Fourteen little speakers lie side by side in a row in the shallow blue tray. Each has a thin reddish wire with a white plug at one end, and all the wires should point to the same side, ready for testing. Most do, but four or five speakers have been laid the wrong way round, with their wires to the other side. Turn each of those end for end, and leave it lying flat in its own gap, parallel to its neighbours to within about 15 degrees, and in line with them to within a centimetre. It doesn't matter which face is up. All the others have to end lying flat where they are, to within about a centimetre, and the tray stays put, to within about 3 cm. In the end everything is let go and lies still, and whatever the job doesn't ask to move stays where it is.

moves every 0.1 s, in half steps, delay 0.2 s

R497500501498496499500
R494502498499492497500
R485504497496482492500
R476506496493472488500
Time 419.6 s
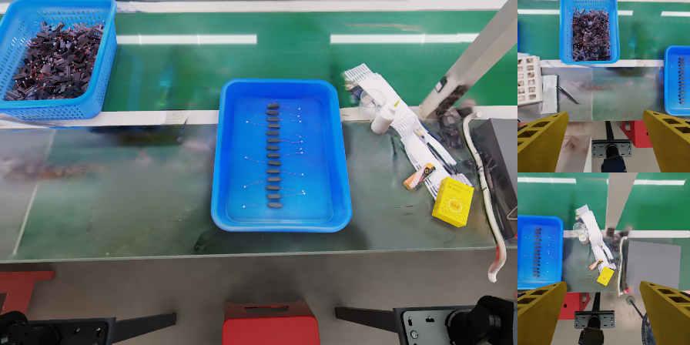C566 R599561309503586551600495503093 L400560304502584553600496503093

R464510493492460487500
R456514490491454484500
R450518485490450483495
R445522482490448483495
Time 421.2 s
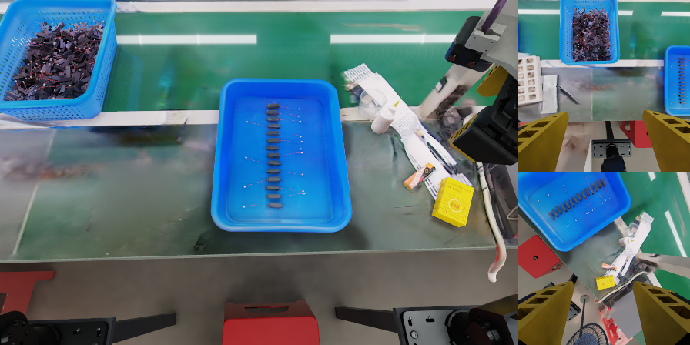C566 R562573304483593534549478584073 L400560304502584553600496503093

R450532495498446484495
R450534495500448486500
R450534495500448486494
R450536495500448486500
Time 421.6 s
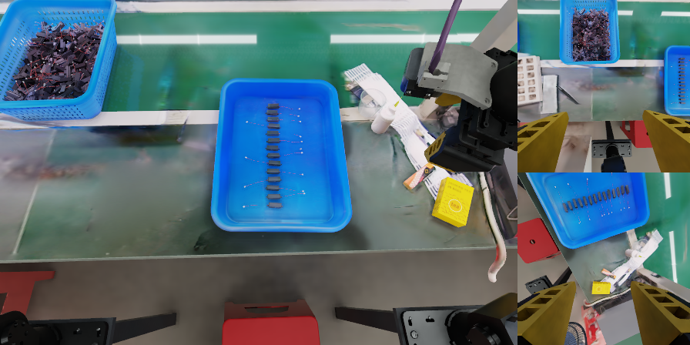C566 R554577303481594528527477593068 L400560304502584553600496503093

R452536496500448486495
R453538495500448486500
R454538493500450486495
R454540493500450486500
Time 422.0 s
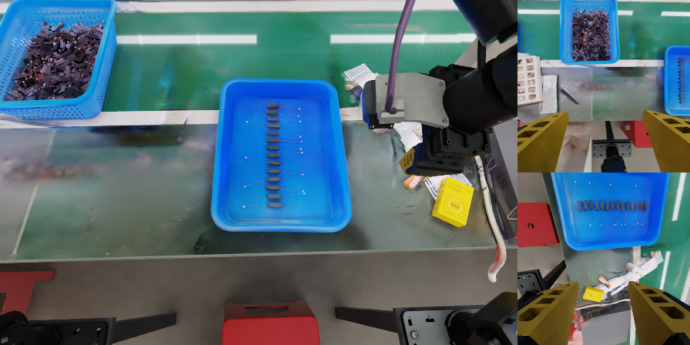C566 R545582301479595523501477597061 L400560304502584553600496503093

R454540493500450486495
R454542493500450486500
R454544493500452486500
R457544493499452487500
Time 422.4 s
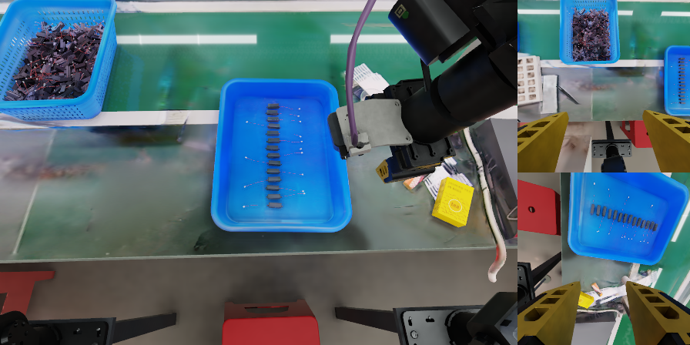C566 R535588299480596517473478594054 L400560304502584553600496503093

R458546491499452487500
R460546492499452487500
R459548489499452487500
R459548489497454486500
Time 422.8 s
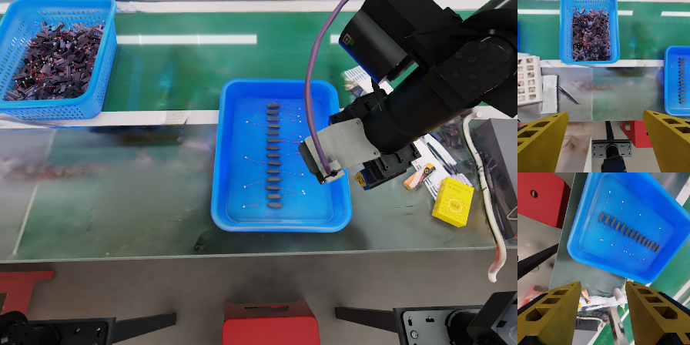C566 R529594298481597513454479586054 L400560304502584553600496503093

R461550490497454486500
R462550492497454486500
R462548492499454487500
R462546492499454487500
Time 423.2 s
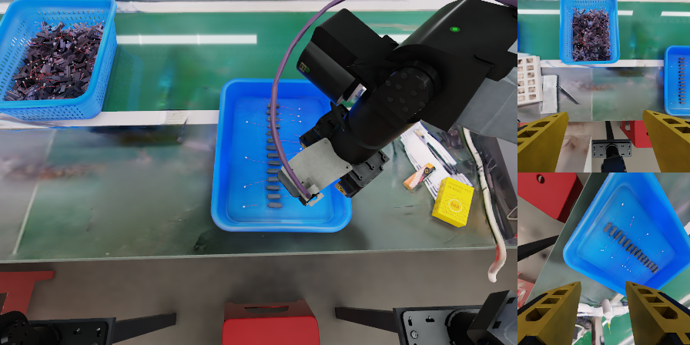C566 R521601296483598508435483574054 L400560304502584553600496503093

R462546492498454489500
R464548493498456489500
R465546495499456490500
R465544495499456490500
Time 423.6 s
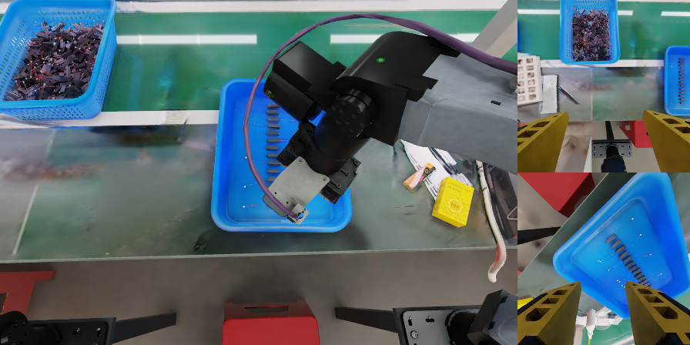C566 R515611294487599503419488557054 L400560304502584553600496503093

R465544495499458490500
R468540498500460493500
R477530499500468493500
R482524498499470494500
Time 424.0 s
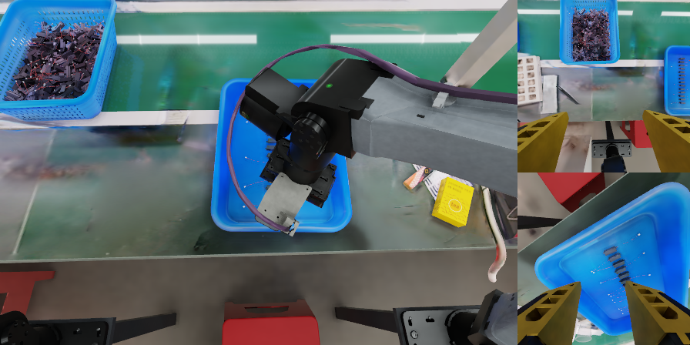C566 R510619292491600500409491540054 L400560304502585553600496503093

R485520497499474494500
R488520497497476493500
R489516495498478492500
R491516496498478492500
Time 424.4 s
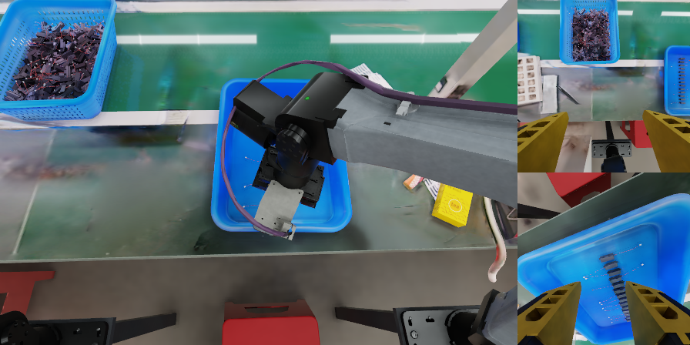C566 R508622292492600500405492531054 L400560304502585553600496503093

R492516494497476491500
R494516494497474491500
R496514495497478491500
R500512493497480491500
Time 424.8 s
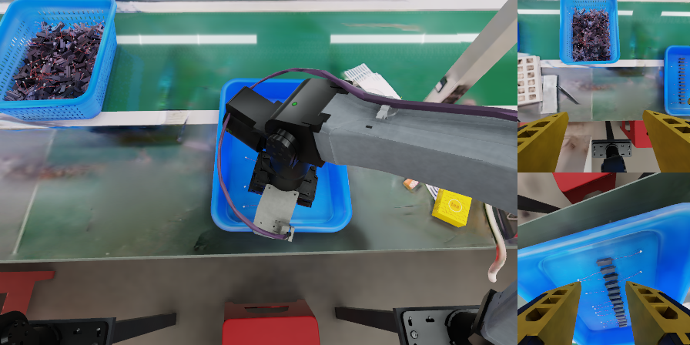C566 R506625292493600499403494522054 L400560304502585553600496503093

R499508494496486492500
R502504494496488492500
R503504492497492493500
R506502492496494492500
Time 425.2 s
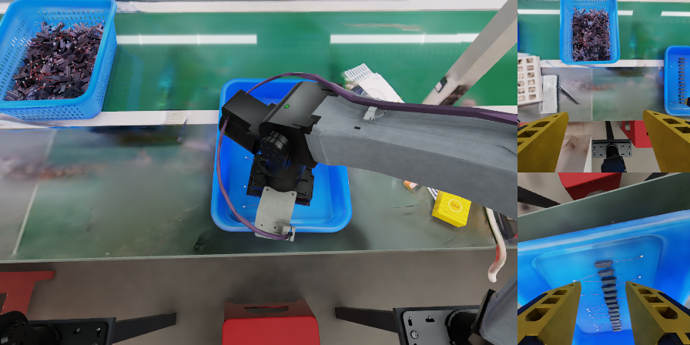C566 R506626292494600498401495515054 L400560304502585553600496503093

R506502492496494492500
R506502492496496492500
R509504489496498492500
R512502489497498493500
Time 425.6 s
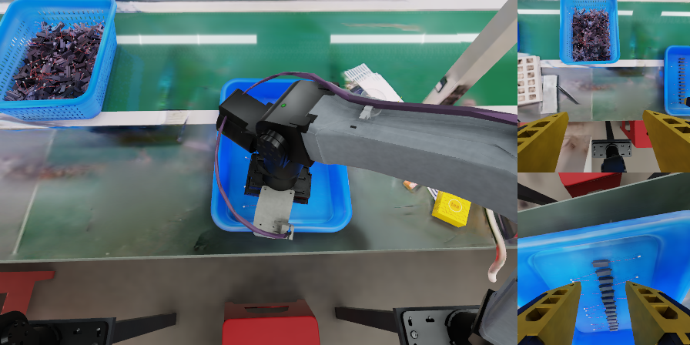C566 R505626292494600498401495513054 L400560304502585553600496503093

R510500492
R507500497
R504500498
hold
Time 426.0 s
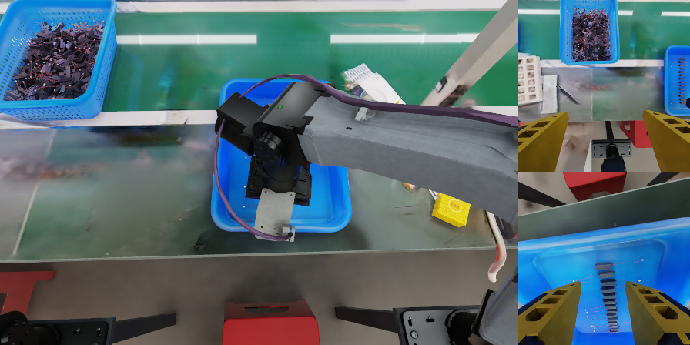C566 R506627291497600497401498512054 L400560304502585553600496503093

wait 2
R498510496
R493520493499498502500
R493530493
R492534494
R491536499
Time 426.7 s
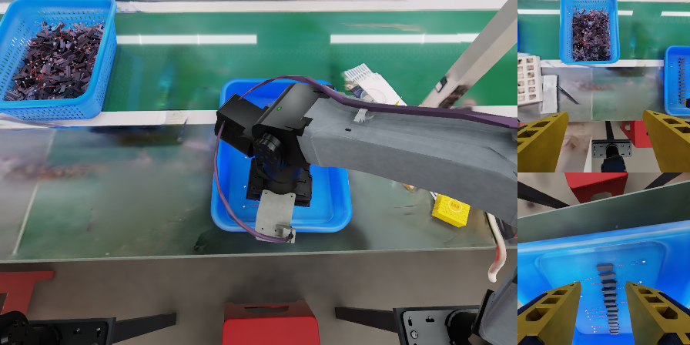C566 R506627290498600497401499511054 L400560304502585553600496503093

R489534502
R488526504
R489526505
R491528503
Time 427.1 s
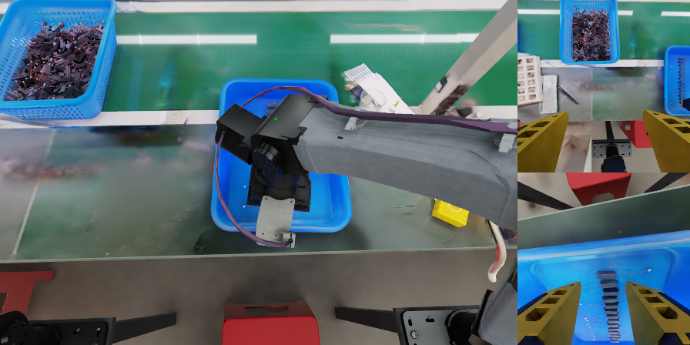C566 R506631289499600496401500510054 L400560304502585553600496503093

R493530503
R492524504
R491518503
R491514503
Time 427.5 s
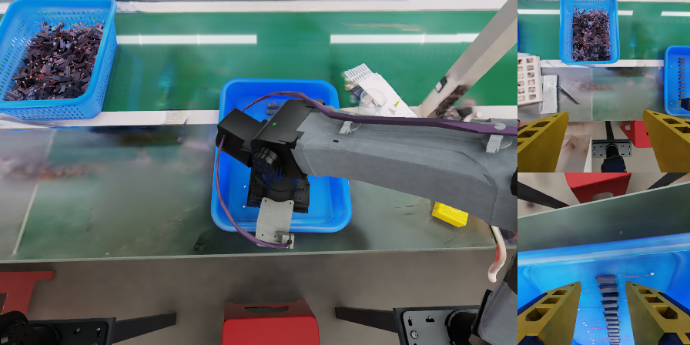C566 R506633289499600496401500510054 L400560304502585553600496503093

R491512503
R493512503
R494512501
R497508501
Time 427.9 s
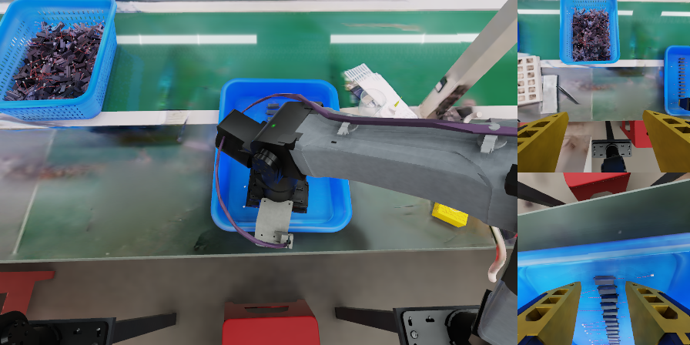C566 R506634289498600497401499510054 L400560304502585553600496503093

R497504501
hold
hold
hold
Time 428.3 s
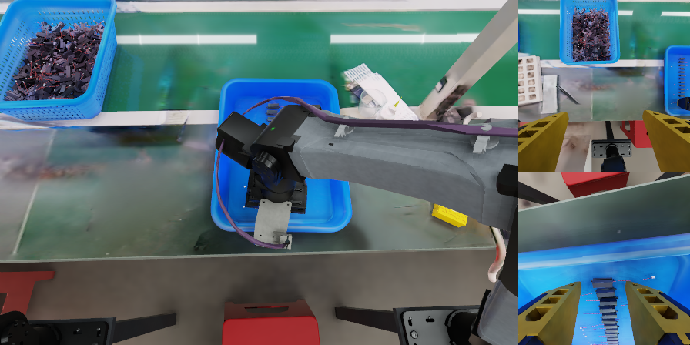C566 R505635290497600497401498510054 L400560304502585553600496503093

hold
R501500498498500499485
R501500498498500499485
R501498498498500499481
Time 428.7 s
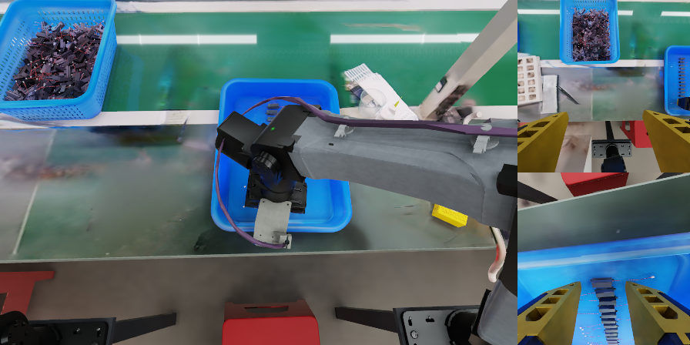C566 R505635290497600497401498510051 L400560304502585553600496503093

R501498498498500499489
R500496500500500500484
R500496500500500500489
R496482502502500504493
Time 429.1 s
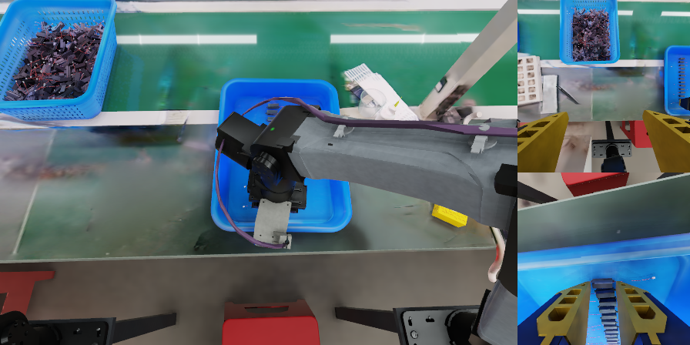C566 R505635290498600497401498510025 L400560304502585553600496503093

R493468503504500508494
R491448506508500513494
R487430508510500517504
R486422510514500519500
R486420510514500519500
R490436508509528516500
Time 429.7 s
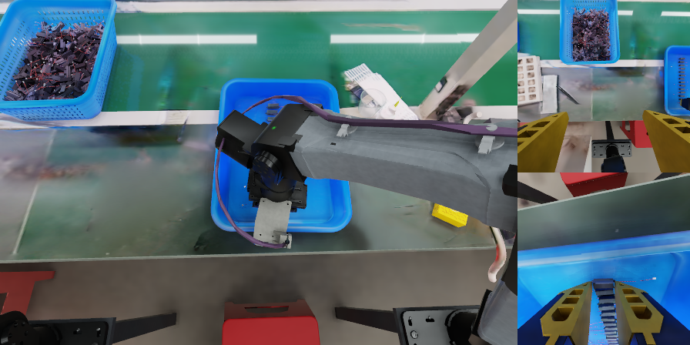C566 R505633290496600498401496510025 L400560304502585553600496503093

R492452504503558514500
R495462504498600513500
R495462504494630516500
R495462504494650516500
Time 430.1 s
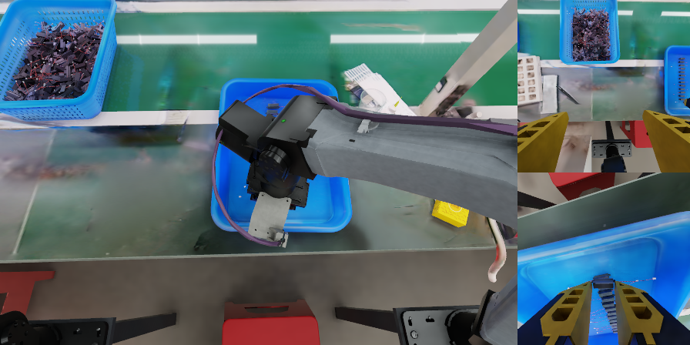C566 R504629291492600502403492525025 L400560304502585553600496503093

R493462503493660517500
R492462504493664517500
R491462506493668517500
R491462506493668517500
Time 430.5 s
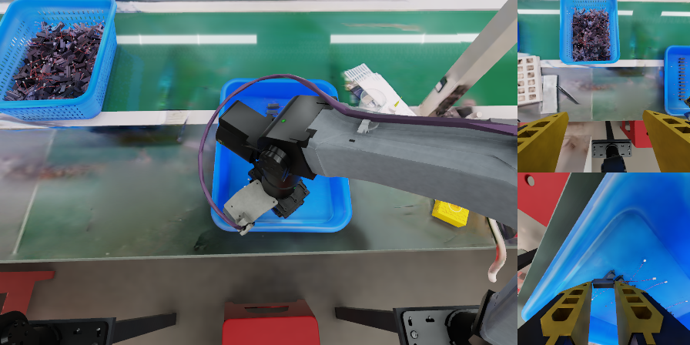C566 R503629293491600504441492581025 L400560304502585553600496503093

R491462506495670518500
R490462508495670518500
R489462509495670518500
R489462509495670518500
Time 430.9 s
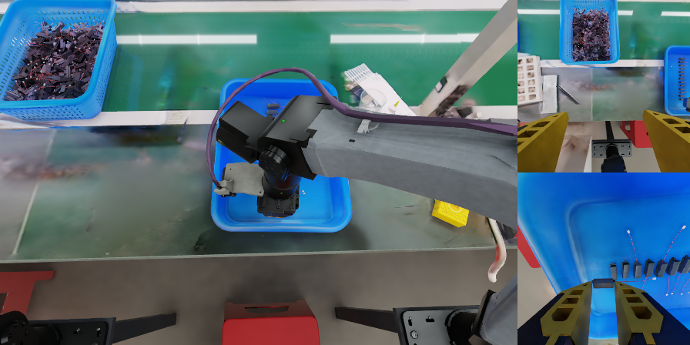C566 R505629296494600507517495598025 L400560304502585553600496503093

R489462509495670518500
R489462509497656519500
R489462509498640518500
R492476509499606512500
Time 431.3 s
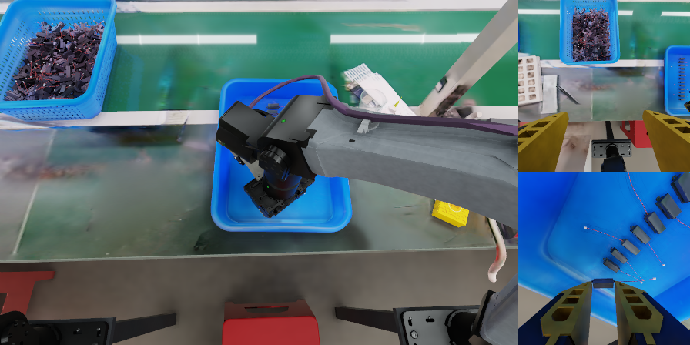C566 R508629297497600507583498556025 L400560304502585553600496503093

R493488507500574507500
R496496507499550504500
R496504507499536502500
R496504507499524502500
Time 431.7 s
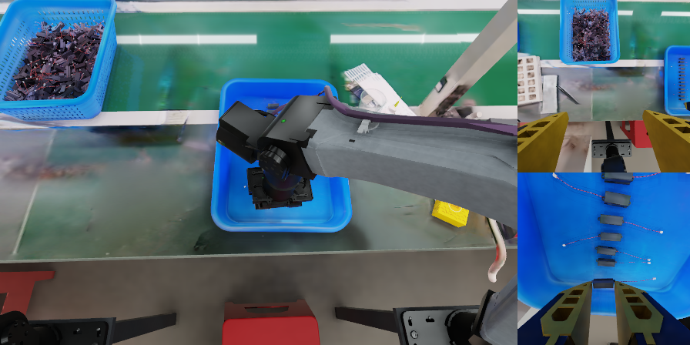C566 R510629296499600506600500506025 L400560304502585553600496503093

R497508505500514500500
R497508505500508500500
R497510505498506499500
R498514503
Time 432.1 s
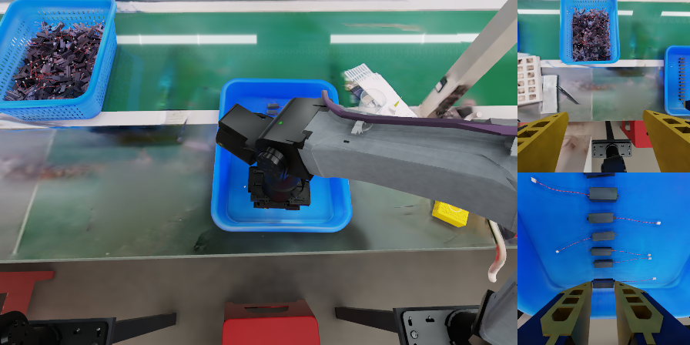C566 R511631295501600505600499497025 L400560304502585553600496503093

R498512503498504499500
R497504505
R496500507
R494498506
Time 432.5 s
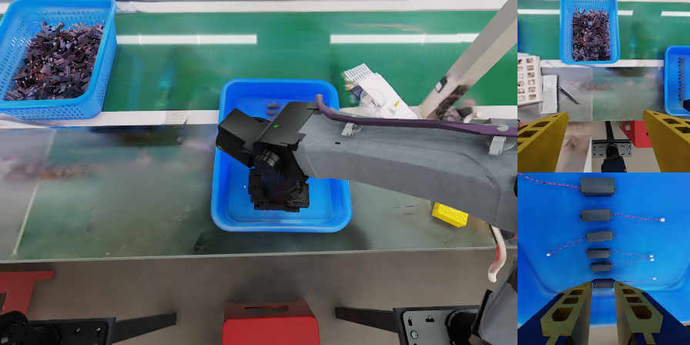C566 R511633295503600503600497496025 L400560304502585553600496503093

R494496506
R494496506
R493496507
R496496507
R496496507
R496496507
R494496506
R494496506
R495496504
R498498503
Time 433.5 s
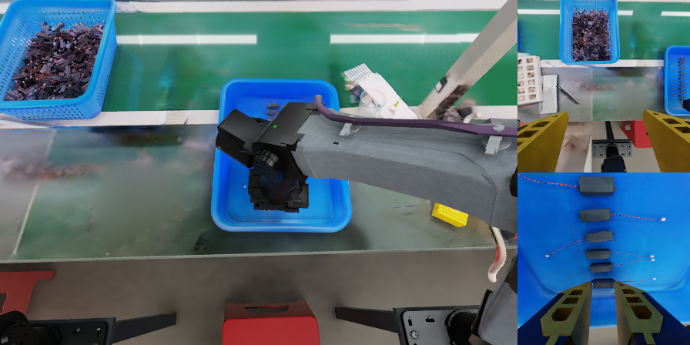C566 R511633295503600503600497495025 L400560304502585553600496503093

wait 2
R499506502500498500500
R500512500499498497500
R501516498
R504514498
R503510499
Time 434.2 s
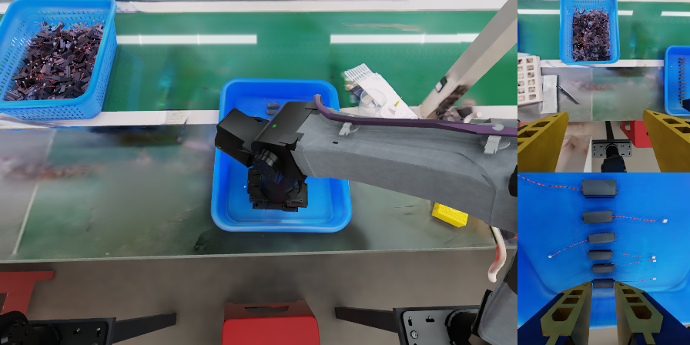C566 R511634295503600504600497495025 L400560304502585553600496503093

R503506499
R504506498
R505506496
R507506497
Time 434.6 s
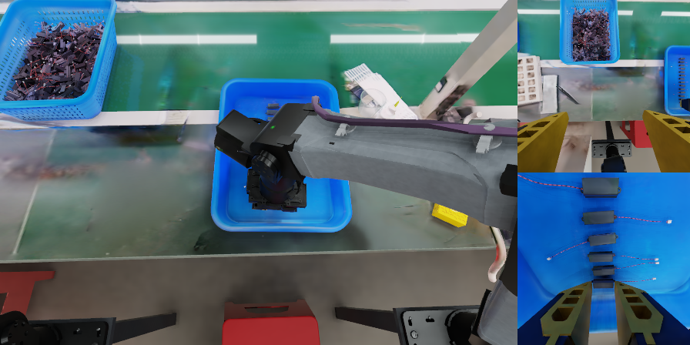C566 R510634296503600504600497495025 L400560304502585553600496503093

R507506497
R507506497
R505506496
R505506496
R507506497
R507506497
R504504498
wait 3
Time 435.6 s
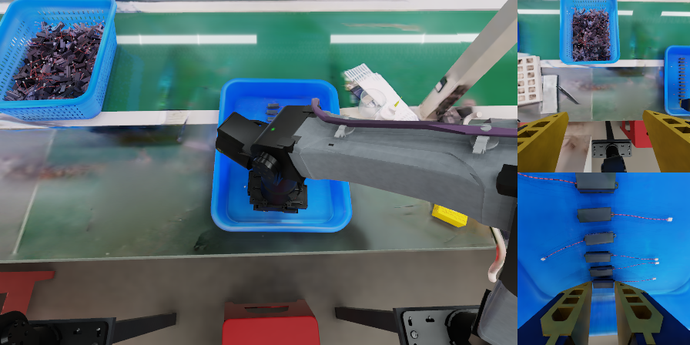C566 R511635295504600503600496495025 L400560304502585553600496503093

R499498502498500499527
R499498502498500499527
R499490502498500499516
R497478501
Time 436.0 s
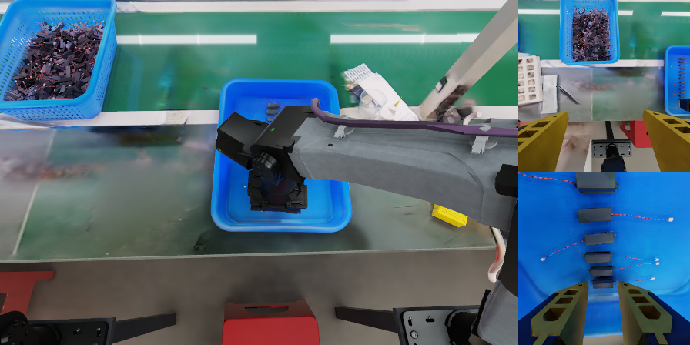C566 R511636295504600503600496496051 L400560304502585553600496503093

R497450501
R499428502
R500426529500508500500
R503432553500514500500
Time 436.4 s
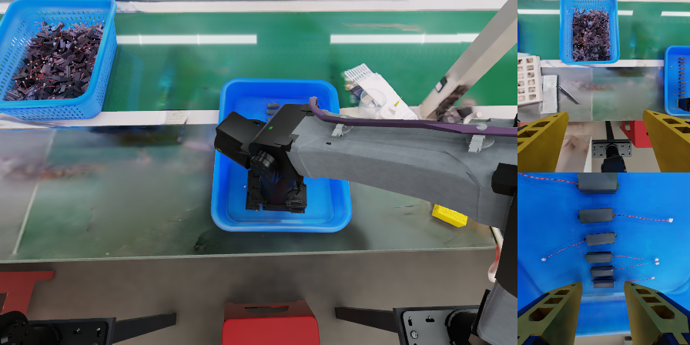C566 R511634296505600503600496496051 L400560304502585553600496503093

R509446559498516499500
R518488553495516497500
R520520535493512493500
R515530524493510493500
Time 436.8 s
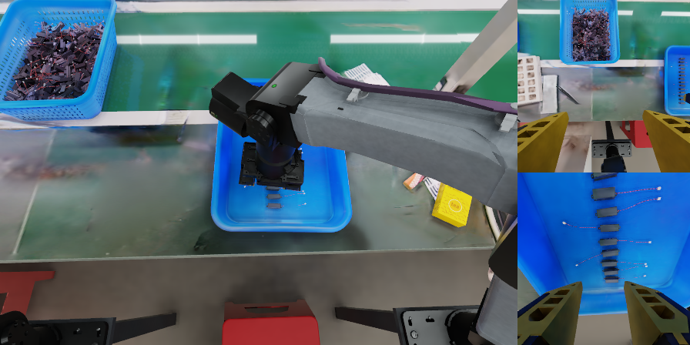C566 R508625304501600505600500490051 L400560304502585553600496503093

R507516519495506497500
R500508514
R499504509
R496508507
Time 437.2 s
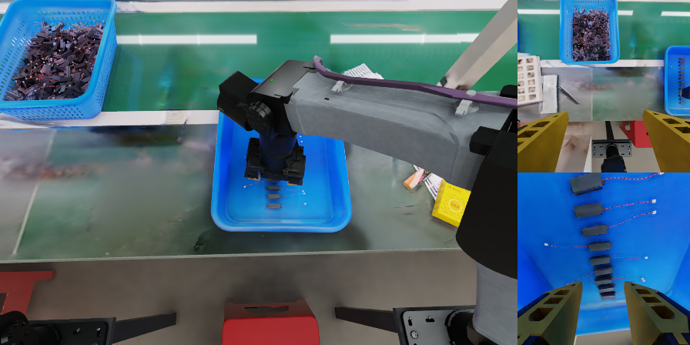C566 R511631308505600502599495486051 L400560304502585553600496503093

R496514507
R497520505
R501518503
R502518501
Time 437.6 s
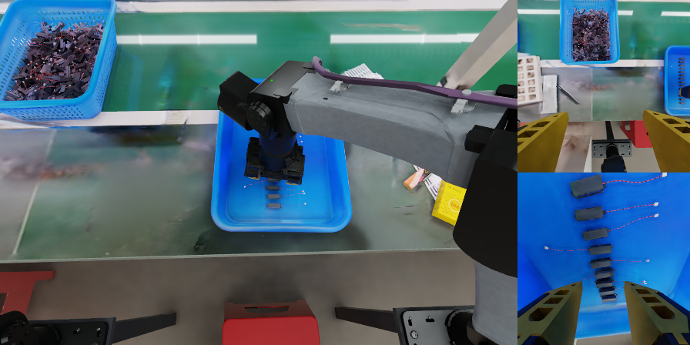C566 R511632309505600502599495486051 L400560304502585553600496503093

R502520501
R501516503
R502514501
R501508503
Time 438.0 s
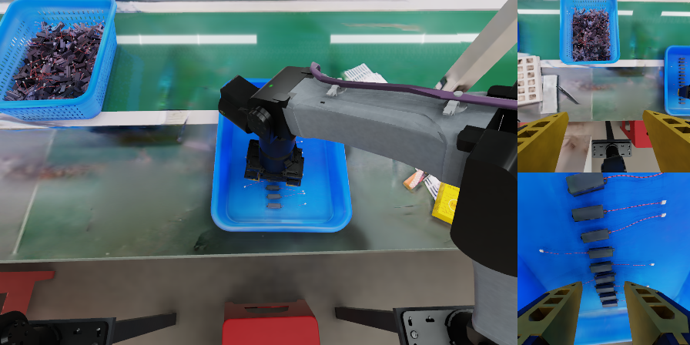C566 R511634309505600502599496486051 L400560304502585553600496503093

R502504501
R502504501
R502504501
R502504501
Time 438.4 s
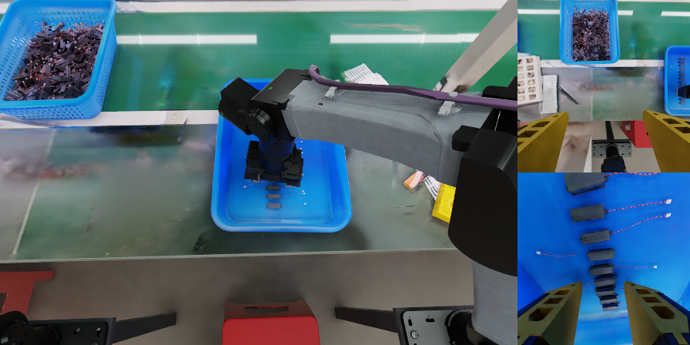C566 R511635309505600502599496486051 L400560304502585553600496503093

R503504499
hold
hold
hold
hold
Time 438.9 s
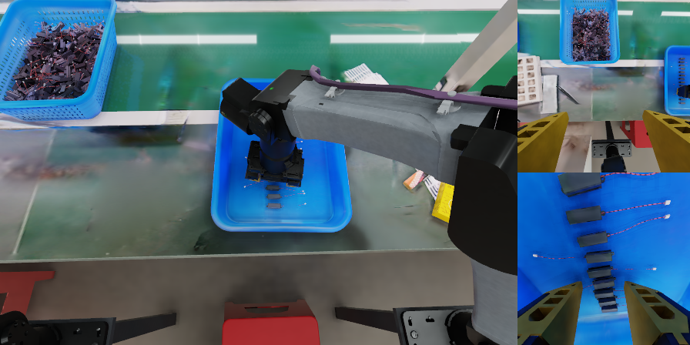C566 R511635309505600502599495485051 L400560304502585553600496503093

R500498500500502500488
R500498500500502500488
R500498500500502500483
R500498500500500500489
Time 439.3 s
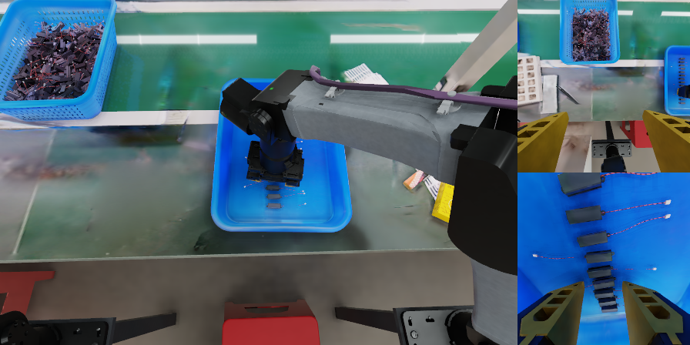C566 R511635309505600502599496485040 L400560304502585553600496503093

R500498500500500500484
R500496500500500500489
R496482502504500505493
R494466506507500507493
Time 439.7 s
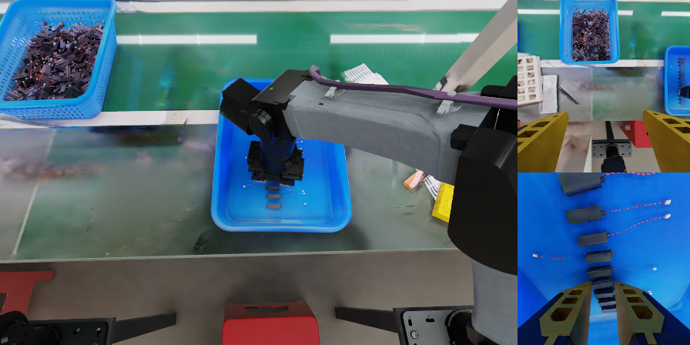C566 R511635309505600502599496485026 L400560304502585553600496503093

R490448508509500511493
R488428511514500514490
R488418511515500517490
R487412513517500518490
R489428509514472514490
R493446507514442507490
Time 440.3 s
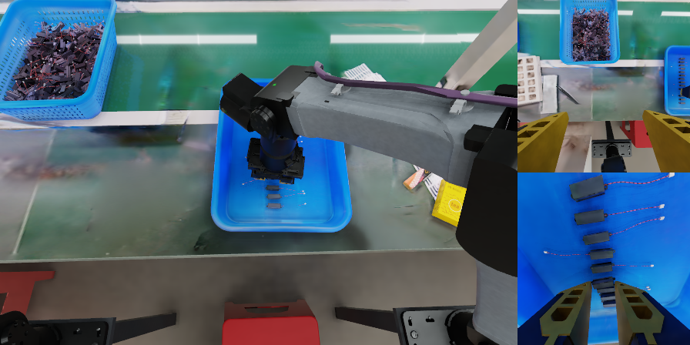C566 R510632309502600504599499485026 L400560304502585553600496503093

R494460506515400503490
R495462504516370501490
R495462504517350500490
R495462504518338498490
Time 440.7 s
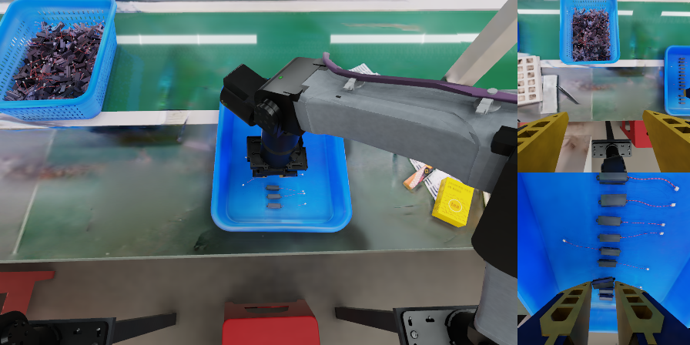C566 R509629311499600507599500512026 L400560304502585553600496503093

R494462506518332498490
R494462506518330498490
R494462506518330498490
R494462506518328498490
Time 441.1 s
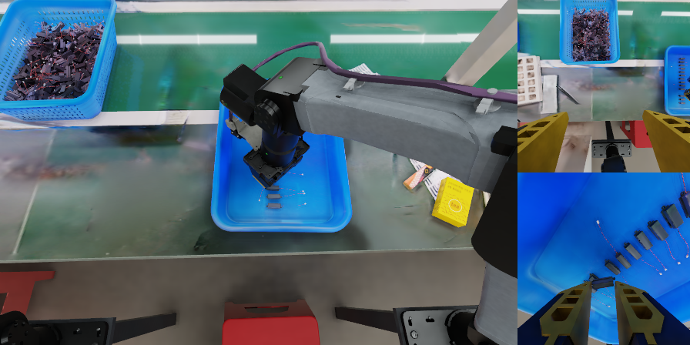C566 R506629311496600508564497576026 L400560304502585553600496503093

R494462506518328498490
R495462504518328498490
R493462503518328498490
R493462503518328498490
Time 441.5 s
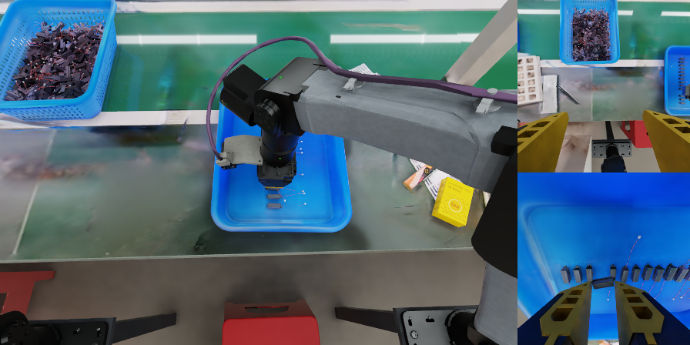C566 R503629309493600506479493598026 L400560304502585553600496503093

R493462503518342498490
R493462503517358500490
R494476501510394499490
R498488499506424499490
